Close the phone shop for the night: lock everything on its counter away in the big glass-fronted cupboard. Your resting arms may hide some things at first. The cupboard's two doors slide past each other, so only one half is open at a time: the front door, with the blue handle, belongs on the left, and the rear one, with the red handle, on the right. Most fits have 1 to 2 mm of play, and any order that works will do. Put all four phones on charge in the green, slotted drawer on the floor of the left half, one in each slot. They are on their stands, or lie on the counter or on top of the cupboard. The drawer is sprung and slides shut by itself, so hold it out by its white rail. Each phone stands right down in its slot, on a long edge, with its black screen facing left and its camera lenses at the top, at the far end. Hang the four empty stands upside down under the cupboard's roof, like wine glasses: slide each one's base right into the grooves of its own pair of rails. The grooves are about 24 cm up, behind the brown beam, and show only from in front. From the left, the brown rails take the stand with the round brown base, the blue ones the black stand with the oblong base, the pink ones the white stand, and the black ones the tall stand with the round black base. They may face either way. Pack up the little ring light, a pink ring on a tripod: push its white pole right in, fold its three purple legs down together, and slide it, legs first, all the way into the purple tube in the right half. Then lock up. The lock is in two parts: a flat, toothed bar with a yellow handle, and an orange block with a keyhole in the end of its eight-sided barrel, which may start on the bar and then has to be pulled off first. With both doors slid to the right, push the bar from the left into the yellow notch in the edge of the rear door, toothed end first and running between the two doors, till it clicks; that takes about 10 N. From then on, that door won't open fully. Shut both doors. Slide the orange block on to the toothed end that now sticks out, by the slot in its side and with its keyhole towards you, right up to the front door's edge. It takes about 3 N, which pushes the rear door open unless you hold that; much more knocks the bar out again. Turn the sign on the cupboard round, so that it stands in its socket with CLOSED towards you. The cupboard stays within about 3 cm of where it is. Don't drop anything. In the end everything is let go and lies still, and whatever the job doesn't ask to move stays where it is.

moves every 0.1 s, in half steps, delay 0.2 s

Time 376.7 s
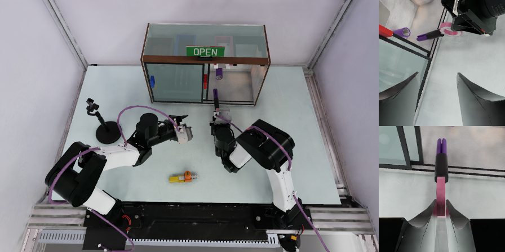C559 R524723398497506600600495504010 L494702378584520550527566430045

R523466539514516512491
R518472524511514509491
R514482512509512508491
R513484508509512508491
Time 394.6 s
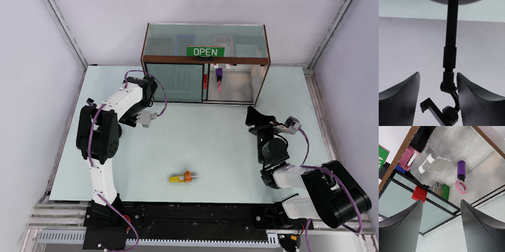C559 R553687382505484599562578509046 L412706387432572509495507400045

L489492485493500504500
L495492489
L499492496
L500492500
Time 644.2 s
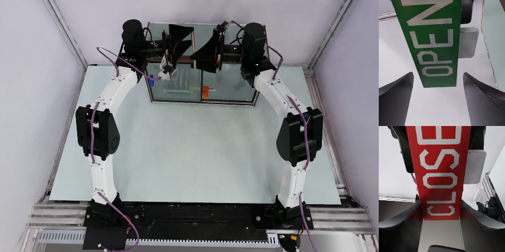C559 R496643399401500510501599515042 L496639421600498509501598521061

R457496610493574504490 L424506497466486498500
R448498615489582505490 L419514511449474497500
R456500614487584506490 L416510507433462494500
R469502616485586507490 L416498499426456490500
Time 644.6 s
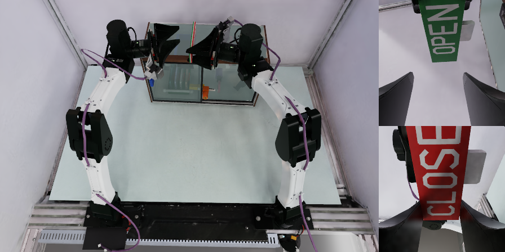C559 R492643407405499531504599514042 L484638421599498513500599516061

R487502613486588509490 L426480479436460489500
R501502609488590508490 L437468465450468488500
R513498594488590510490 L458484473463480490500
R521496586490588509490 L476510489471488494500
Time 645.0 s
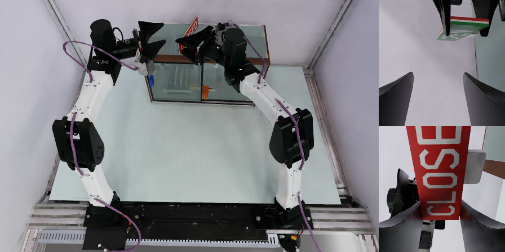C559 R486644420423500564507599508042 L473633419595499531504600492061

R533494571493588511490 L487532504476492497500
R542494560495588512490 L493544511477494499500
R549496543495588512490 L493540511480496498500
R552496532496586514490 L494534508483496499500
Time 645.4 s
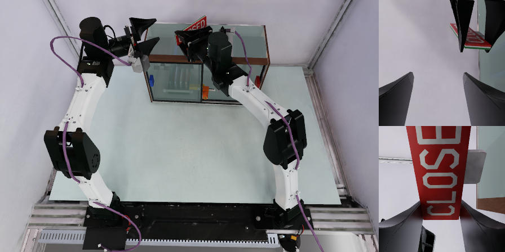C559 R486644429453501588507600503042 L470628416593498537507599487061

R551494515498580513490 L495528506487498498500
R552494505500576515490 L495516504491498499500
R548500493500568513490 L496508501
R544502488502562514490
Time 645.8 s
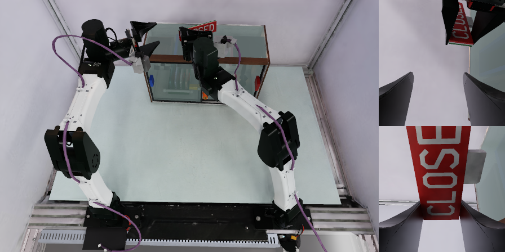C559 R490643432489500599504600500042 L469632417592501538508598480061

R533504485504548511490
R523504486505538511490
R517518493505524509490
R511536501502516506490 L502496499
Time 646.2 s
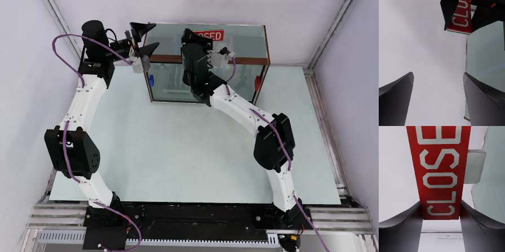C559 R495643429515499599501600501042 L469633417592501539508597478061

R502564506496508501490 L502496499
R494578508492502496490 L502496499
R492564507492500496490 L502496499
R491546505 L500496500
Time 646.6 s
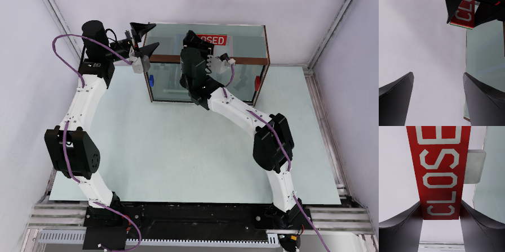C559 R497645428523498597499600503042 L469633417592501539508597478061

R491528505 L500496500
R491524505 L500496500
R491526505 L500496500
R491526505
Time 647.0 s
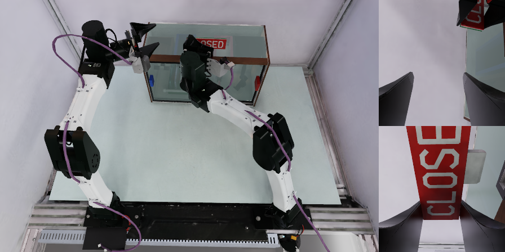C559 R497649428523499597500600501042 L469633417592501539508597478061

R491526505 L500496500
R493524504 L500496500
R494516502 L500496500
R497506499
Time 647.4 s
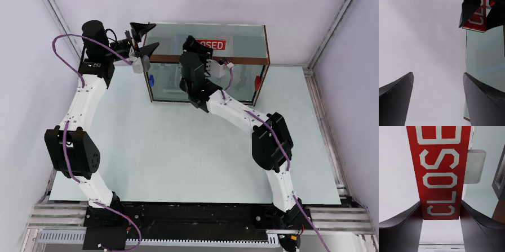C559 R497651429523499597500600501042 L469633417592501539508597478061

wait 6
R502502499
R500506500
R499510498
R499508498
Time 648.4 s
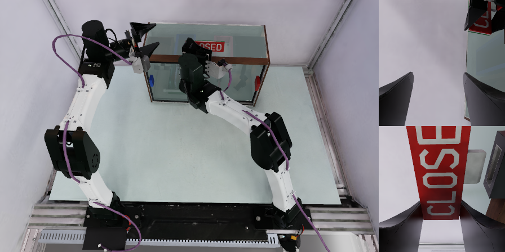C559 R496653429523500597500600500042 L469633417592501539508597478061

hold
R500494500
R502488499
R502488499
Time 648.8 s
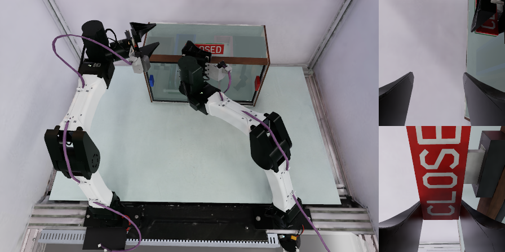C559 R496656429523502597502600498042 L469633417592501539508597478061

R502490499
R502492499
R502496499
hold
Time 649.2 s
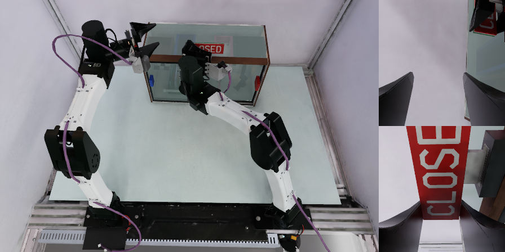C559 R496655429523501597500600499042 L469633417592501539508597478061

hold
hold
hold
R502504499
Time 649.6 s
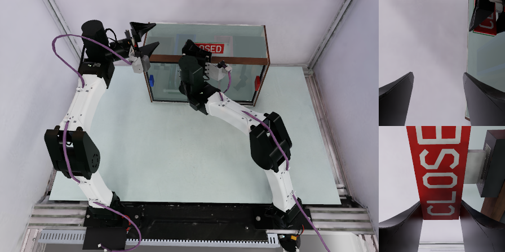C559 R496655429523500597500600500042 L469633417592501539508597479061

R503506501
R503512501
R503512501
R501514502
R501520502497502497490
R499520503
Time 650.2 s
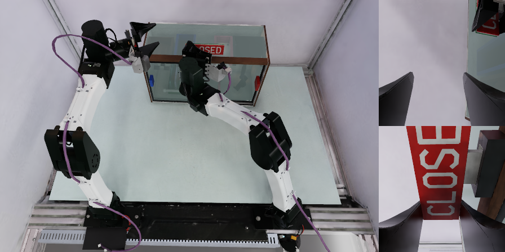C559 R496656429523500597500600500042 L469633417592501539508597479061

R499526504494500495490
R499532504494500495490
R499534504494500494490
R497538505492500494490
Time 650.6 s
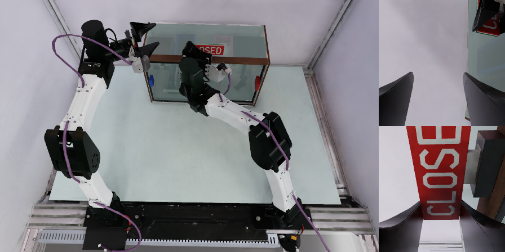C559 R496656429523499597499600501042 L469633417592501539508597479061

R497540505491500492490
R495540506491500492490
R495544506491500492490
R495550506491500492490
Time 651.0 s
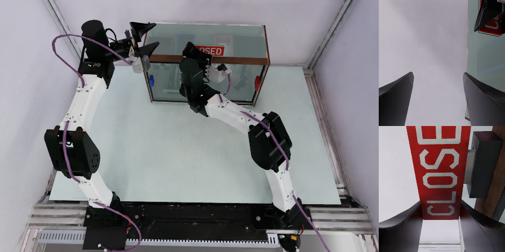C559 R496657429523499597499600501042 L469633417592501539508597479061

R494552506491500492490
R494550506491500490490
R494544506491500492490
R493544504491500492490
R494544506491500492490
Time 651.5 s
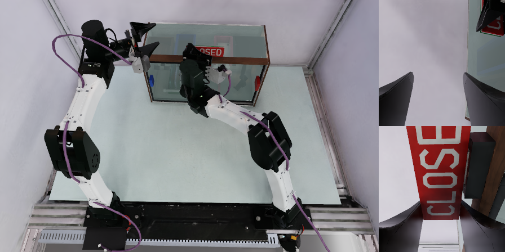C559 R497658429523499597499600501042 L469633417592501539508597479061

R494544506491500492490
R494542506489500491490
R493542504489500491490
R493542504489500491490
R495526504492500494490
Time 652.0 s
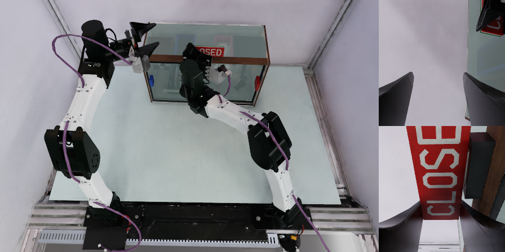C559 R497658429524499597499600501042 L469633417592501539508597479061

R496512501497500497490
R498504501497500499514
R499494498500500500509
R500494500500500500519
R501488497500500500509
R499490498500500500508
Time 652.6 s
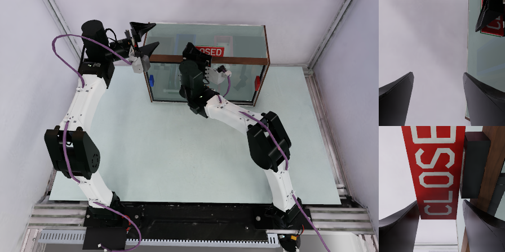C559 R497659429524499597499600501052 L469633417592501539508597479061

R500496500
R500496500
R498496501
R498496501
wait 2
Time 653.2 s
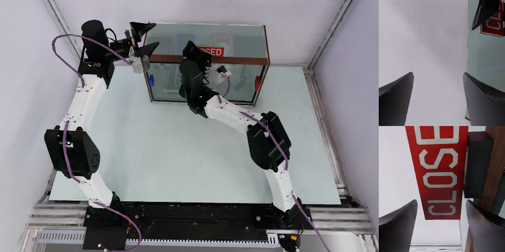C559 R497658429525499597497600502059 L469633417592501539508597479061

hold
hold
hold
hold
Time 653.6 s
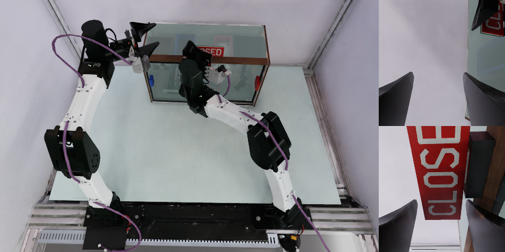C559 R497658429524499597498600501059 L469633417592501539508597479061

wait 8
R503492482503502501500
R504486465506504505500
R500482441506506505500
R496478421507506508500
R494484414507504508500
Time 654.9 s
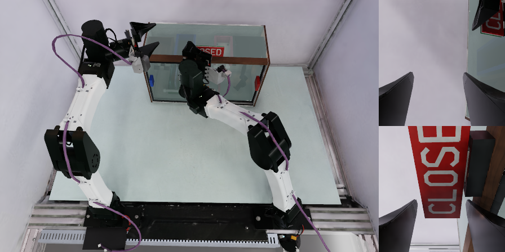C559 R496658427524499597499600501059 L469633417592501539508597479061

R497488417505504509500
R526472416508506512500
R553442416514508519500
R570424417517508522500
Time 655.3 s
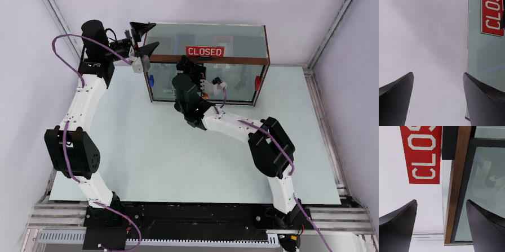C559 R492665416522503597506600495060 L469633417592501539508597479061

R564412436521510527500
R555420447519508528500
R545442457516506524500
R544460459512504519500
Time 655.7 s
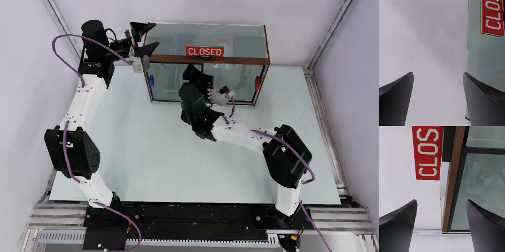C559 R498661405523503597507600496060 L469633417592501539508597479061

R541458464512504519500
R536452468513504521500
R531452471515502522500
R529456472513502521500
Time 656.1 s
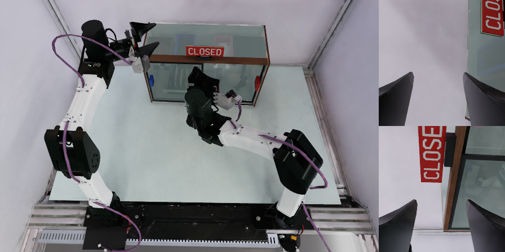C559 R503661400523503597508600495060 L469633417592501539508597479061

R528462475512502519500
R526458475513502521500
R524458476513502521500
R519460479512502519500
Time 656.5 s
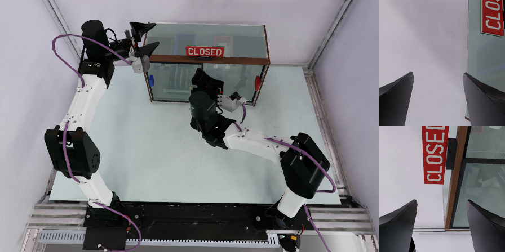C559 R505660398523503597507600496060 L469633417592501539508597479061

R516462484512502519500
R513464488512502519500
R513468489512504519500
R513466489512504519500
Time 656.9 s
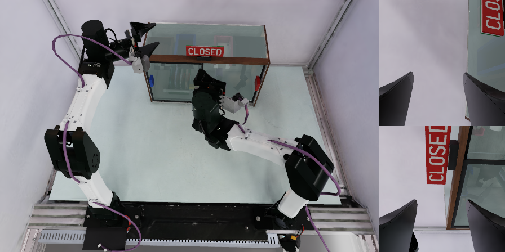C559 R507659396522502597507600496060 L469633417592501539508597479061

R513464489512504519500
R512464490512504519500
R510466493512502517500
R507476496509502514500
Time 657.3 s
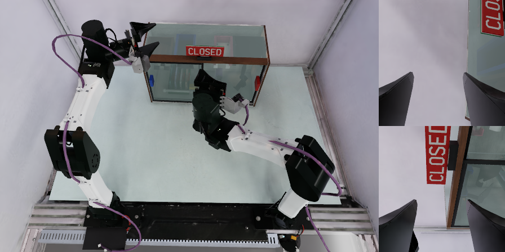C559 R507659396522502597506600497060 L469633417592501539508597479061

R502490499505500509500
hold
R497506503
R497508503
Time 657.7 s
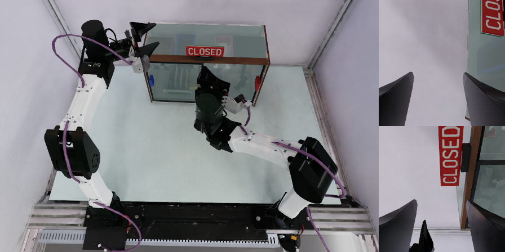C559 R508654395524499597498600502060 L469633417592501539508597479061

R497508503
R497508503
R497508503
R497508503
R499508503
R499508503
R499508503
R499508503
R498506501
R498506501
R496506501
R498506501
R498506501
R498504501
R498504501
hold
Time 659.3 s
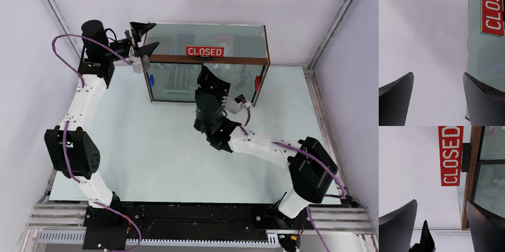C559 R508654395524499597498600502060 L469633417592501539508597479061

hold
hold
hold
hold
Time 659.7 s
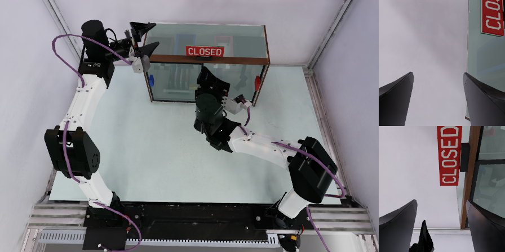C559 R508655395524499597498600502060 L469633417592501539508597479061

hold
hold
hold
hold
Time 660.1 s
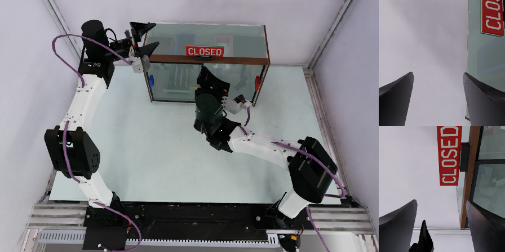C559 R508655395523499597498600502060 L469633417592501539508597479061

done
